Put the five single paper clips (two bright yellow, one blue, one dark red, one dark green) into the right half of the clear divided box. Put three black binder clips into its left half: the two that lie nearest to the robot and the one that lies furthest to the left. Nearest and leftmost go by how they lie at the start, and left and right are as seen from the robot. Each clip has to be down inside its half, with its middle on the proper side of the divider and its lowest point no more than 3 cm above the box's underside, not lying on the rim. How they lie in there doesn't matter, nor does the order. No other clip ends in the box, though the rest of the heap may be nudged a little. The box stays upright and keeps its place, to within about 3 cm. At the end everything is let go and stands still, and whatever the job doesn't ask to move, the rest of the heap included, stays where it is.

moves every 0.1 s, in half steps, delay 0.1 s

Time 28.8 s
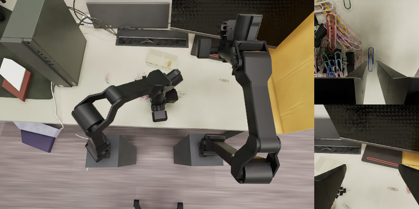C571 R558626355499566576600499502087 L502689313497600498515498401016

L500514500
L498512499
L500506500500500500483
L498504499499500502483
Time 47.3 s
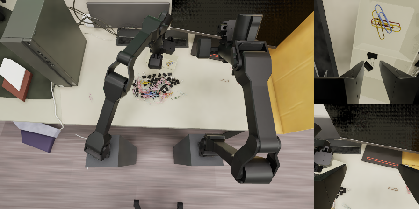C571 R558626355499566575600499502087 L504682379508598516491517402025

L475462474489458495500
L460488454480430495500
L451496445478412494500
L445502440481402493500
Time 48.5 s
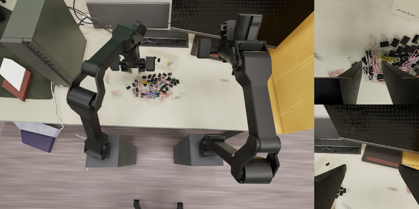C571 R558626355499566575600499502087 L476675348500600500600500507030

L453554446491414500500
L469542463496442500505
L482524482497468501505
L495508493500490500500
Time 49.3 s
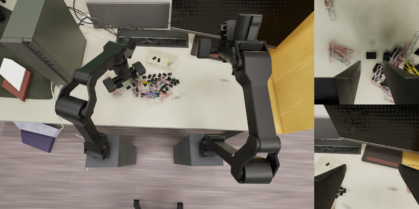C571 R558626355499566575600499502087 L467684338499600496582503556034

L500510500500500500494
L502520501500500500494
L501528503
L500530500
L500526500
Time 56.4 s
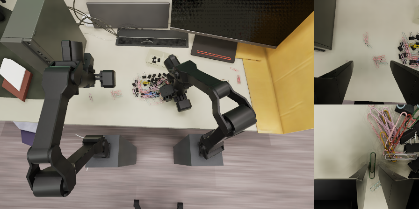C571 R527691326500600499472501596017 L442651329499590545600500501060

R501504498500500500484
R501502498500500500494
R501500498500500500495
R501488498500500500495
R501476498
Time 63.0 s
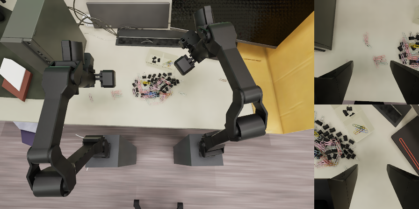C571 R540650351493594533583488554051 L442651329499590545600500501060

R549500450518572531505
R531500468511544519505
R515500483506524510500
R505498494503508504500
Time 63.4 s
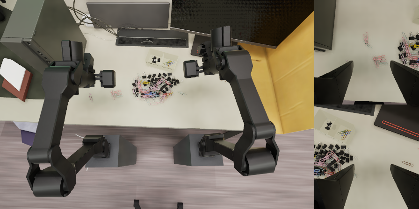C571 R549649342494589546599500515059 L442651329499590545600500501060

hold
hold
hold
hold
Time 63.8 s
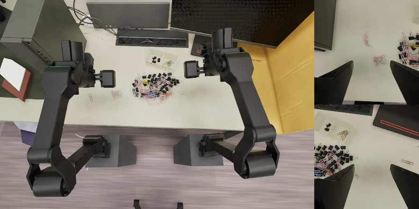C571 R549649342494588546599500512059 L442651329499590545600500501060

hold
hold
hold
hold
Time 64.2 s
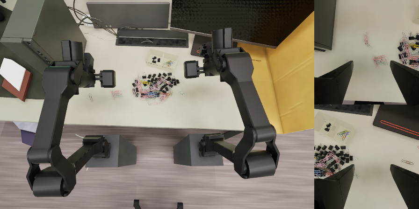C571 R549649342494588546599500512059 L442651329499590545600500501060

hold
hold
hold
hold
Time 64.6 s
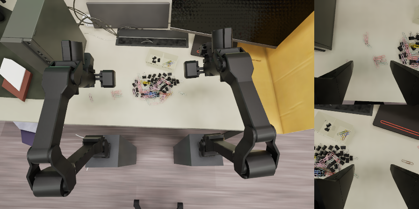C571 R549649342494588546599500512059 L442651329499590545600500501060

hold
hold
hold
hold
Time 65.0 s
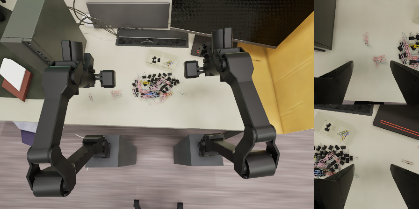C571 R549649342494588546599500512059 L442651329499590545600500501060

done
